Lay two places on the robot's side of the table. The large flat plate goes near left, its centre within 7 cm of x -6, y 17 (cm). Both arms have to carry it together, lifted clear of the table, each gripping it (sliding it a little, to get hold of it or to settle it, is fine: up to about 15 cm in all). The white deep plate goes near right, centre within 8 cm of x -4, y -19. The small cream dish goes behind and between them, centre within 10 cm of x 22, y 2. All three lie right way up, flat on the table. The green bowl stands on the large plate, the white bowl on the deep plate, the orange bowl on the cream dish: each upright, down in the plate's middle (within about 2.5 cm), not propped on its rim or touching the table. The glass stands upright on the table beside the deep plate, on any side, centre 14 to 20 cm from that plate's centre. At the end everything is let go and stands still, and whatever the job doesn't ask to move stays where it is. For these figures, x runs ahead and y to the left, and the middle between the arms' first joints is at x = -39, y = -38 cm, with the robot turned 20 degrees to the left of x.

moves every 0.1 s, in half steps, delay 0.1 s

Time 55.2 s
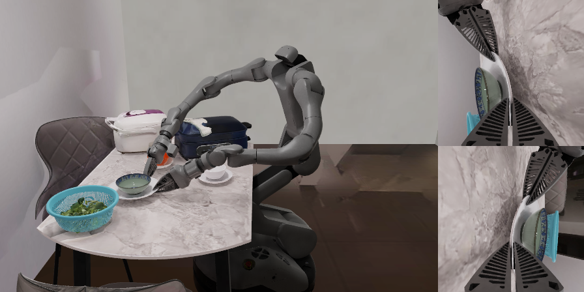C520 R410688668470554421479416450004e487613794 L425686646416552516552585493005e579626620

R502476494 L501476498
R500484496 L498486499
R500490496 L496490499
R500490496 L496490499
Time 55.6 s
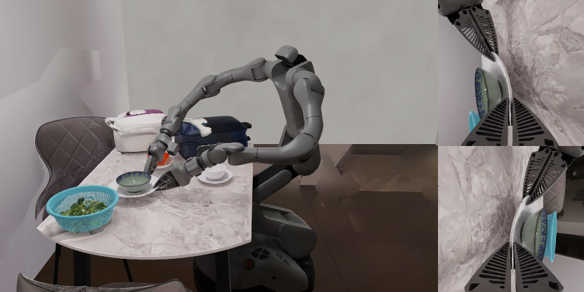C520 R410686668470554421479416450004e487612795 L426684645416552516552585493005e580625620

R500490496 L496490499
R500490496 L496490499
R500494496 L498494499
R500496496 L498496499
R500496496 L498496499
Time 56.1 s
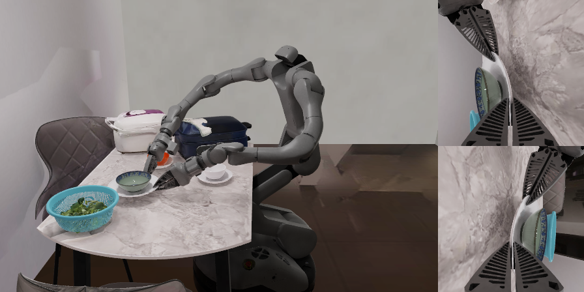C520 R410685667470554421480416450004e487612795 L425683645416552516551585493005e581625619

R501496498 L498496499
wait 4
R511500493 L510498495
R522500487 L521498491
R518502492 L517502494
R520504492500498500496 L520504497
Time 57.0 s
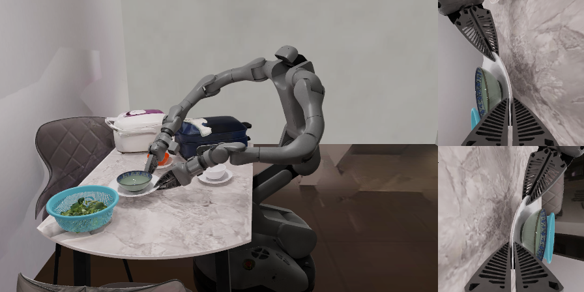C520 R412684666470553421480415451004e487611796 L427682643416551516551586493005e583624619

R525504490 L526504495501500498495
R530506488 L531504492
R527508491500498500496 L527508495
R527510491 L527510495501498498495
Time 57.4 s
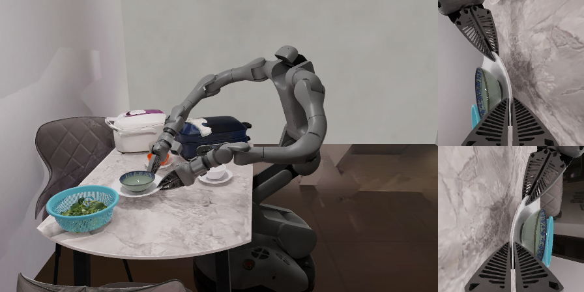C520 R415683663470553420480415451005e487611797 L431682641415551515551586494005e587623617

R529510490500496500496 L530508494
R530508488 L533508493
R529510492 L530508494
R529510492 L530508494499500497495
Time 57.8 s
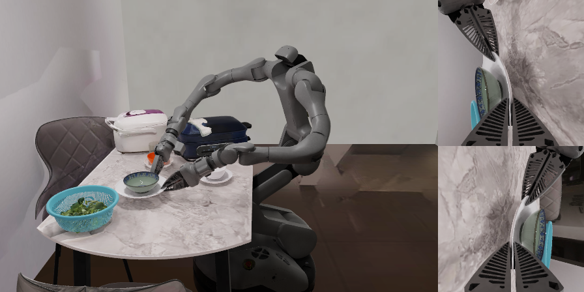C520 R420683660471552420481415451005e487612797 L436681639415551514551586495005e592622616

R529512490503498499496 L532510495
R531512490 L534510496501498498495
R527510491502496501496 L529508496
R527510491 L529508496
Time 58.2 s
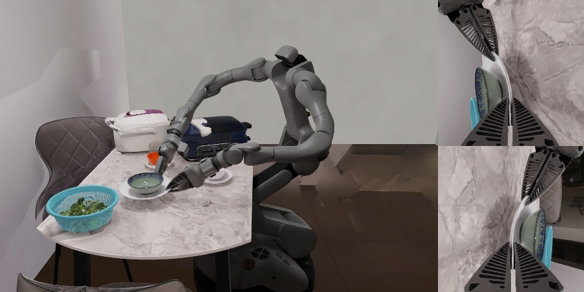C520 R425683658472553419482415451005e487612798 L441682636415551513551586495005e596620615

R529510490 L532508495501500498495
R530512488 L533508493
R529512492503498499496 L531510497499498497495
R527512491 L531510497
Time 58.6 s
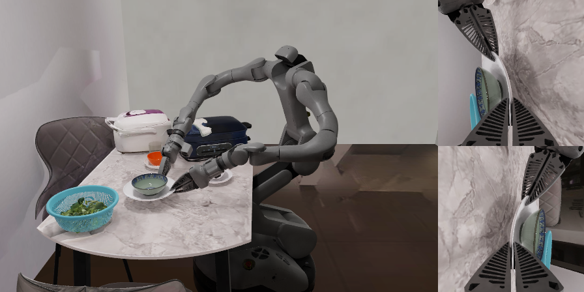C520 R430682655473552419483415451005e488612798 L446681634415551512551586496005e601618614

R529512490502496501496 L532508495
R530510488 L532508495501500498495
R527512491 L529510496
R527512491501498498496 L529510496501498498495
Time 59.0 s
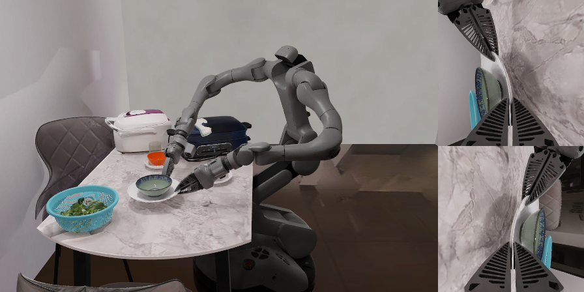C520 R434682653475553419484415450005e488612797 L451681631415551511551586496005e606616614

R529512490 L532510495e528496504
R530512488502496501496 L534510496
R529512490 L531512497501500498495
R529512492 L531512497
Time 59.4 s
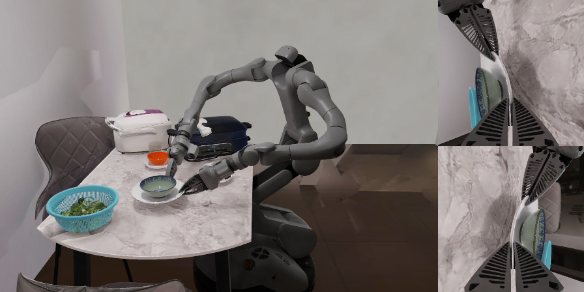C520 R439682650476552418484415450005e488613797 L456681629415551509551586498005e611614614

R529512490 L532510495501498498495
R532512488501496498496 L534510496
R529514492 L530510499
R529512492 L531510497501500498495
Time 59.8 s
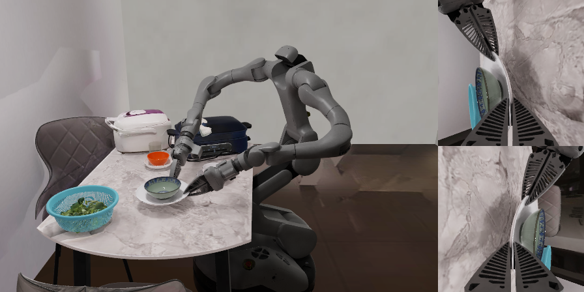C520 R444682647477552418485415450005e488613796 L461681627414551508551586499005e615611614

R529512490 L534510496
R530514488502496501496 L534512496499498497495
R527514491 L530514499
R529514492 L530512499
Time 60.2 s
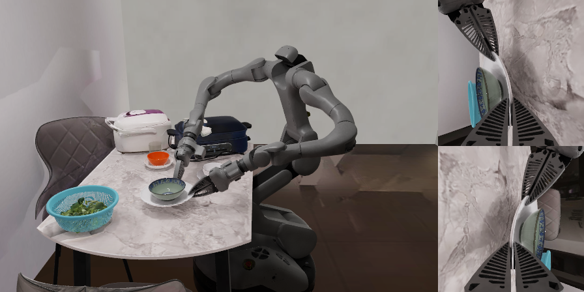C520 R448683645479552417485415450005e488614795 L466681624414551506551586499005e619609614

R529512490 L531510497501500498495
R532514488502496501496 L536512496
R529514492 L532512499501500498495
R529514492 L532512499
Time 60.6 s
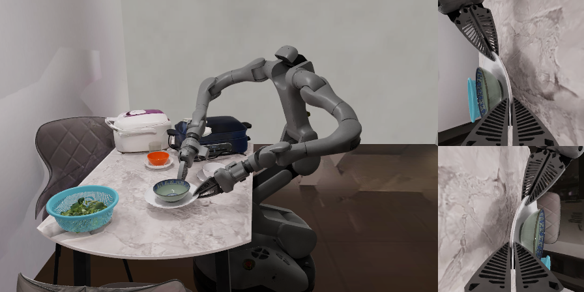C520 R453683642480552417487415450005e488615794 L471681622414551505551586500005e624606615

R529512490503498499496 L531512497501498498495
R529514490 L533512497
R527512491502498501496 L530510499
R529512492502496501496 L530512499
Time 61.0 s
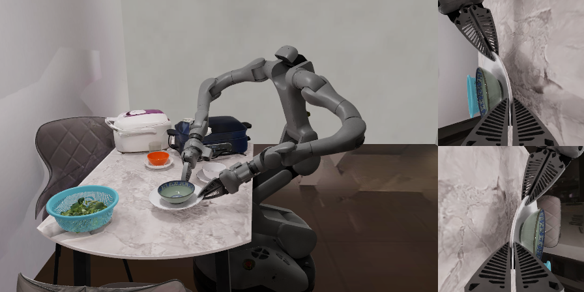C520 R458683639481553417487415449005e488615792 L476682619414551504551586501005e628605616

R529514490 L531512497501500498495
R530514488 L534512496
R527512491 L530510499501498498495
R529512492500498500496 L530510499
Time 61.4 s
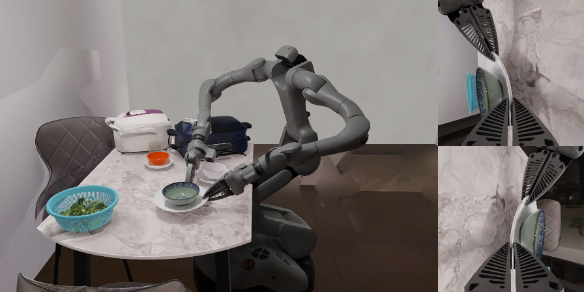C520 R462683637483553417488415449005e488616790 L481682617414551502551586501005e632604618

R529512490500496500496 L531510497
R530514488 L531510497501500498495
R528514489 L529512498
R527512491502498501496 L530510499501498498495
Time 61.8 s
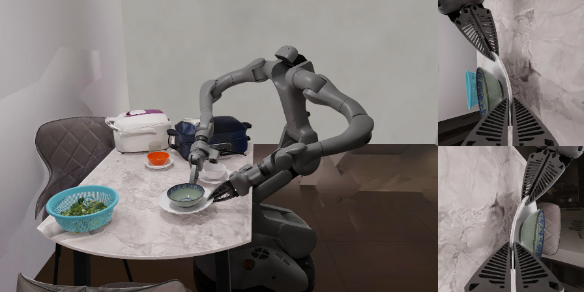C520 R467684634484552416489415449005e489617789 L486682615414551501551586502005e637603620

R529512490 L531510497
R530512488502496501496 L531510497
R527512491 L529510498
R527512491 L529510498500500500495
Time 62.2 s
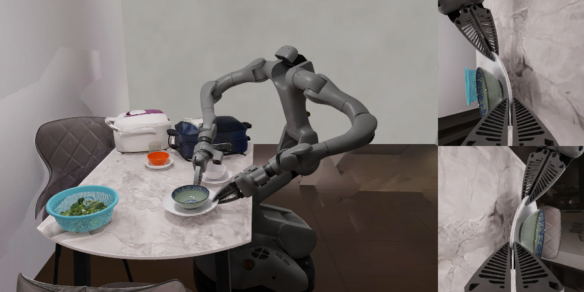C520 R472684631485553416489415448005e489618786 L491683612414551500551586503005e641603622

R529514490 L531512497
R532514488500498500496 L534512496501498498495
R529512490 L529510496
R528512489502496501496 L529510496
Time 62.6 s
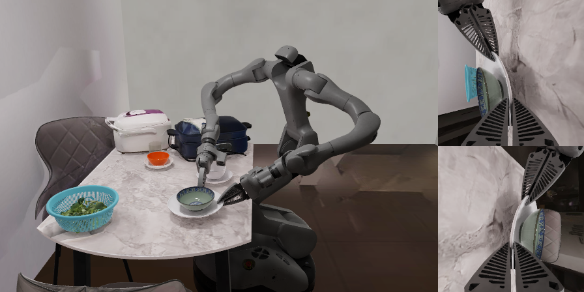C520 R477685629486553416490415448005e490619784 L496684610414551498551586504005e645602624

R528512489 L529510496
R530514488 L531512497501500498495
R528512489 L529510496
R527514491 L527512497
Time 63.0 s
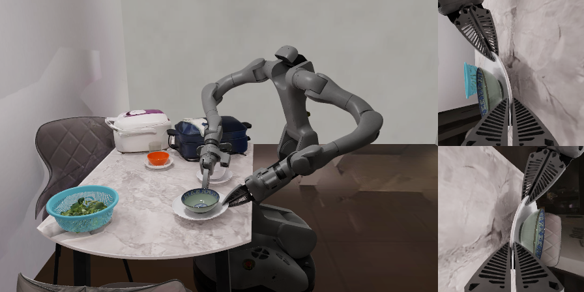C520 R481685626487553416491415448005e490620782 L501684607414551497551586504005e648601626

R524514492500498500496 L526512499501500498495
R524514492 L524512498
R522512493 L522510500
R520510492 L520508499
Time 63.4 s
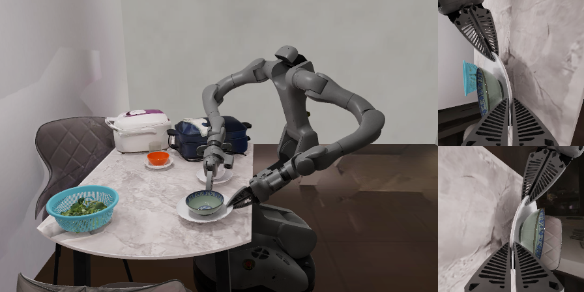C520 R485686624488553416491415448005e491621780 L505685606414551497551586505005e650601628

R515510495502498501496 L516508502
R514512497 L514510503500500500495
R514512497 L514510503
R514512497 L514510503
